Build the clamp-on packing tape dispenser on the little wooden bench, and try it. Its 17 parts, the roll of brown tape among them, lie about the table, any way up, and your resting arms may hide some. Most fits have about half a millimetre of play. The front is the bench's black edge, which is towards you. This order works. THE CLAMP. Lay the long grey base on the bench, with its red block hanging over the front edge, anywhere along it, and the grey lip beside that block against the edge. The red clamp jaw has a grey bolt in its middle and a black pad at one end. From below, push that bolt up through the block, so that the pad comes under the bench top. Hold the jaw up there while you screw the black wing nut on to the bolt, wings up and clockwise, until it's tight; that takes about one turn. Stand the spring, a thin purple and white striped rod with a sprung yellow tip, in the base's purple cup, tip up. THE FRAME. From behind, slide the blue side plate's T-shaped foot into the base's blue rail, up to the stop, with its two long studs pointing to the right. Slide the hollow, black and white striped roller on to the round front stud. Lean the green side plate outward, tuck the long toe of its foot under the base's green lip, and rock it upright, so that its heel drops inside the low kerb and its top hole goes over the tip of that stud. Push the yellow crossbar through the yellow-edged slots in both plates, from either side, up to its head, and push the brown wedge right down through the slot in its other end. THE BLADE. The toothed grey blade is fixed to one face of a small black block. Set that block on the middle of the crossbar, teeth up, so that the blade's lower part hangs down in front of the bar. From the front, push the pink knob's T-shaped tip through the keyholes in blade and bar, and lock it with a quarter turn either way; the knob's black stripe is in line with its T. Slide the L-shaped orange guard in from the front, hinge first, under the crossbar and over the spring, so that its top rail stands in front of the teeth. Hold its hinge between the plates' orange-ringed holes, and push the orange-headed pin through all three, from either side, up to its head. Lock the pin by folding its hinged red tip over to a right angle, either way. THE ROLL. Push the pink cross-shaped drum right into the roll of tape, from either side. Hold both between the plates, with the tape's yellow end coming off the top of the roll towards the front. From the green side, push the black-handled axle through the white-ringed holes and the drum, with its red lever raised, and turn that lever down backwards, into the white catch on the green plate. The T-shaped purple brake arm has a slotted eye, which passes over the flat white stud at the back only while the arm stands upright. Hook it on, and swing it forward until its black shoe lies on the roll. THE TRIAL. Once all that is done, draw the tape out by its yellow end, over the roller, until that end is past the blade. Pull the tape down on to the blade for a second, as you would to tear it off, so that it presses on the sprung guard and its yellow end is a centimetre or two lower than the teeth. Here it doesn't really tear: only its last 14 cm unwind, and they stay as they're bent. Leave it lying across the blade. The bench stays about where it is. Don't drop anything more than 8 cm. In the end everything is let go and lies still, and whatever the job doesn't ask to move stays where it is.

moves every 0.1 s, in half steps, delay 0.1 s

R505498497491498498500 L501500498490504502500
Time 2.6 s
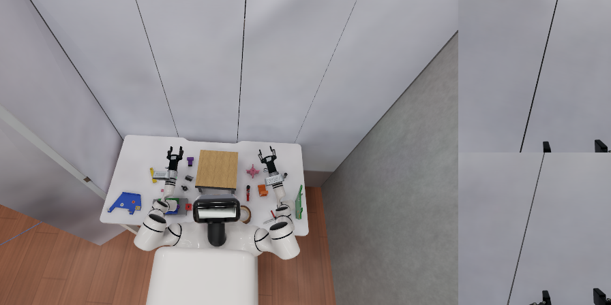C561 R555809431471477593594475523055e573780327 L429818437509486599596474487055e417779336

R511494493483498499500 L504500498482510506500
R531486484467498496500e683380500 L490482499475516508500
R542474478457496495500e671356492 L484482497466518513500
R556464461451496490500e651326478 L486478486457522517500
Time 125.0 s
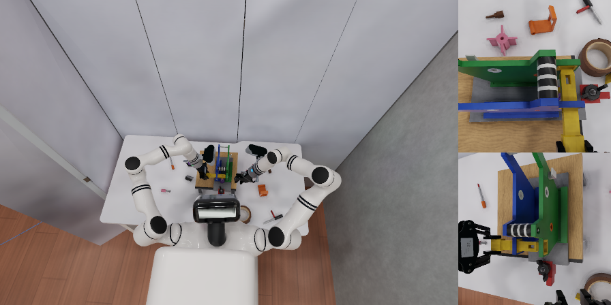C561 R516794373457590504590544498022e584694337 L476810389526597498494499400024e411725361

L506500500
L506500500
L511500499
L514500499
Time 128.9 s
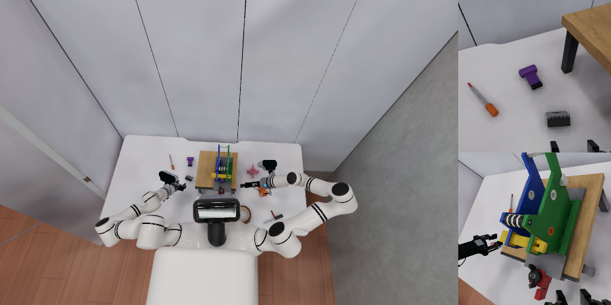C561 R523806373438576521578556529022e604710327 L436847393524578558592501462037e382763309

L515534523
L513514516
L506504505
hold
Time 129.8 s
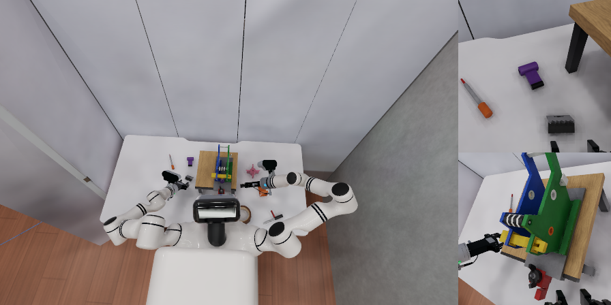C561 R523806373438576521578556529022e604710327 L438853398523578558593501463048e387769313

L517532535500502500510
L522536542
L519530537
L518522525
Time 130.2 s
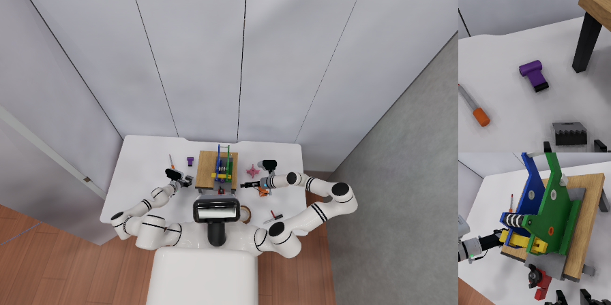C561 R523806373438576521578556529022e604710327 L440859404523578558592501462054e391772318

L511516515
L509510511
L506504505
L504500501
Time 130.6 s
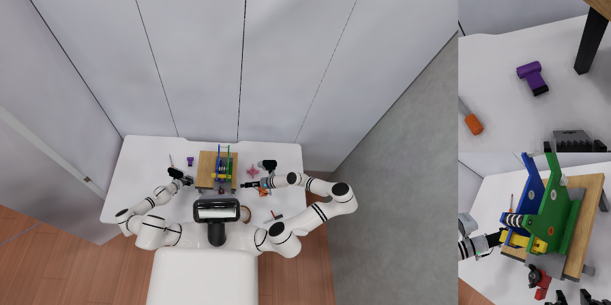C561 R523806373438576521578556529022e604710327 L441862407523578558592501462054e393773321

hold
hold
L501500498500500500460
L501500498500500500460
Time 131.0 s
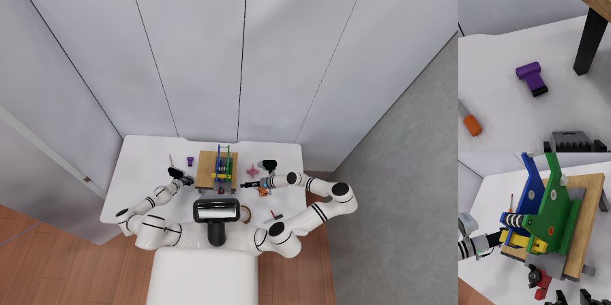C561 R523806373438576521578556529022e604710327 L442862407523578558592501462042e393773321

L500500500500500500460
L500500500500500500460
L500500500500500500460
hold
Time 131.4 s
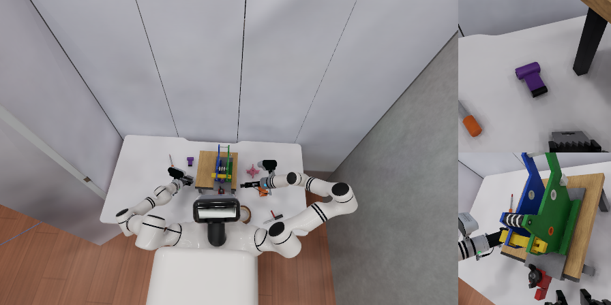C561 R523806373438576521578556529022e604710327 L442862407523578558592501462042e392772321

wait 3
L500478500
L500456500
L496428499500510506490
L492414494500520513490
L495396488500546528490
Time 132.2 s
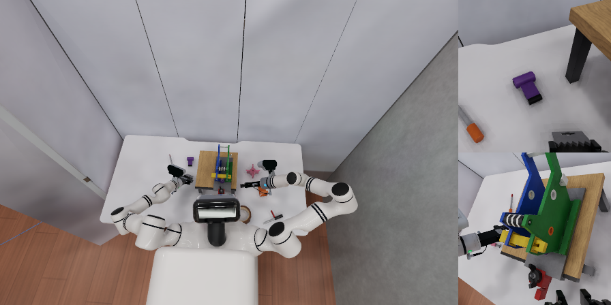C561 R523806373438576521578556529022e604710327 L442849405525580555589503455042e388762325

L497390479498568540490
L504384485497576541490
L513386487495576540490
L532390490495578537490
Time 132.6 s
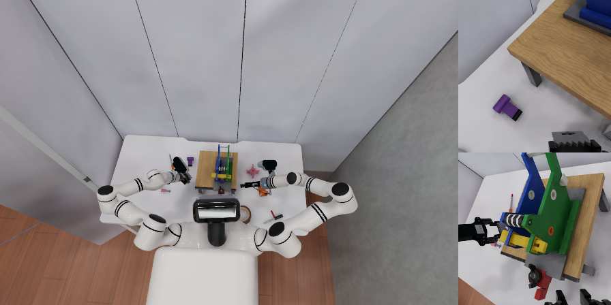C561 R523806373438576521578556529022e604710327 L445830397526590536548520415042e385736339

L544396488493578533490
L556402487491578529490
L564408486489580525490e579442558
L577416483490584521490e592456559
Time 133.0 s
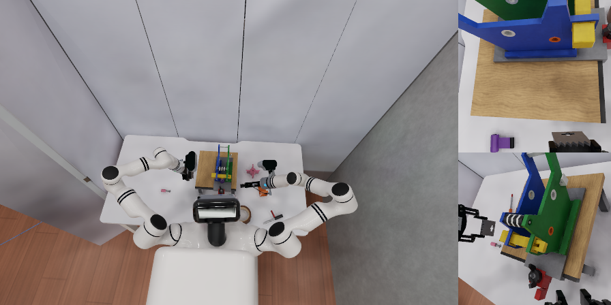C561 R523806373438576521578556529022e604710327 L456809392519598512477516404042e400718352

L585418483492584519490
L591428482493586518490
L598434483494590513490
L602444481498590512490
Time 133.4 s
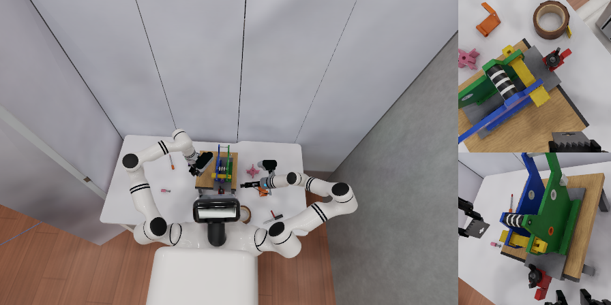C561 R523806373438576521578556529022e604710327 L470796390510599499426507433042e419713360

L606452482502590510490
L598472486505586509490
L589490491508578509490
L563518493508556506490
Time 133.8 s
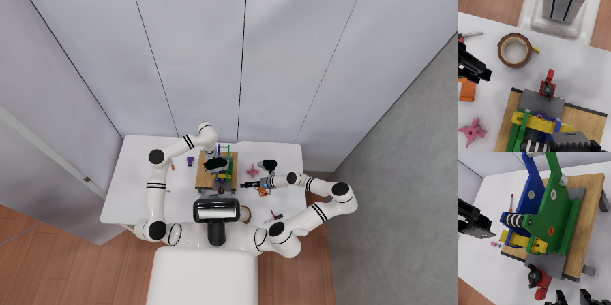C561 R523806373438576521578556529022e604710327 L489790387502600498400502491041e440712363

L544540495506536505490
L518544500503518503490
L508538499
L499522502
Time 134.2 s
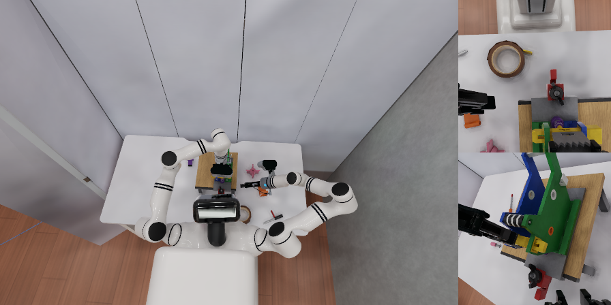C561 R523806373438576521578556529022e604710327 L495797387500600500400500507041e448715363

L500508500
hold
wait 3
L500506500
L500512500
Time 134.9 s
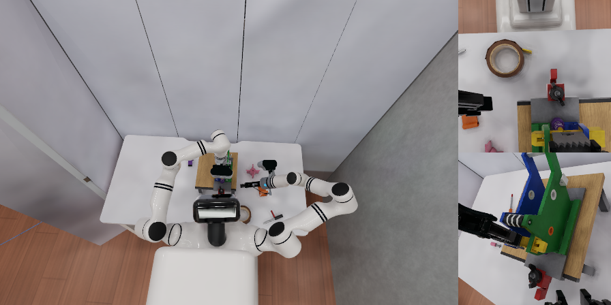C561 R523806373438576521578556529022e604710327 L495799387500600500400500507041e448717363

L498516499
L498516499
L498512499
L500510500
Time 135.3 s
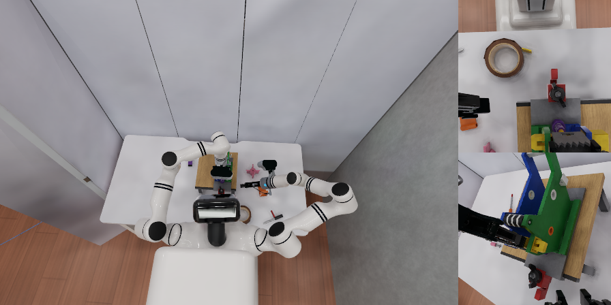C561 R523806373438576521578556529022e604710327 L495802386500600500400500507041e448718363

L500512500
L500510500
L498506499
L500504500
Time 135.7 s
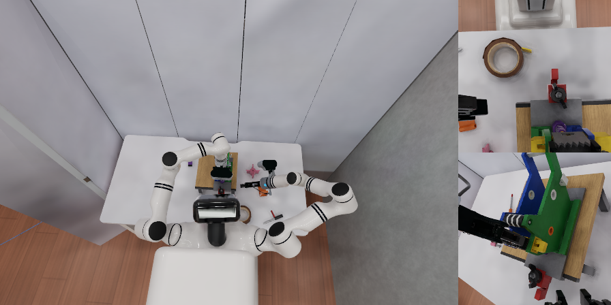C561 R523806373438576521578556529022e604710327 L495803386500600500400500507041e448719364

L499504502
L499502504
L499502507
L500502506
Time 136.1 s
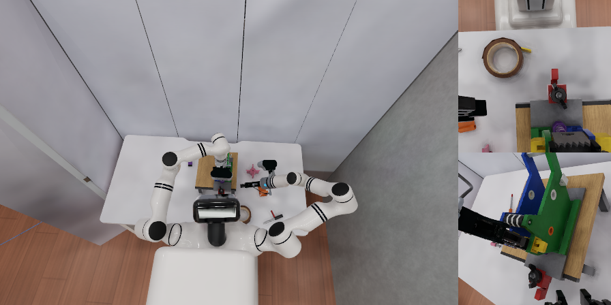C561 R523806373438576521578556529022e604710327 L495804387500600500400500507041e448719364

hold
L500500500
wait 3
L500500500500500500514
L500500500500500500514
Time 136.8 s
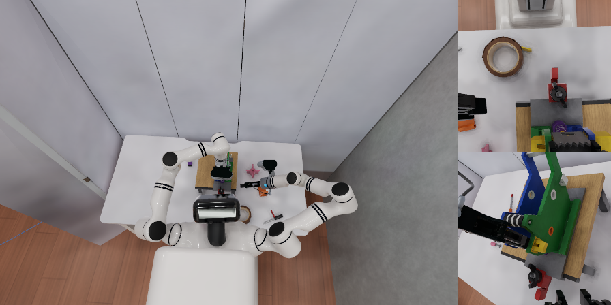C561 R523806373438576521578556529022e604710327 L495804387500600500400500507042e448719364

L500500500500500500511
hold
hold
hold
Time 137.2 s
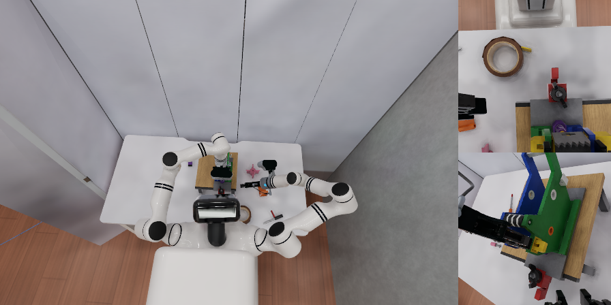C561 R523806373438576521578556529022e604710327 L495804387500600500400500507054e448718364

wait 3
L500478500
L500456500
L492428504501494498500
L481414505501490498500
L432448506500472497500
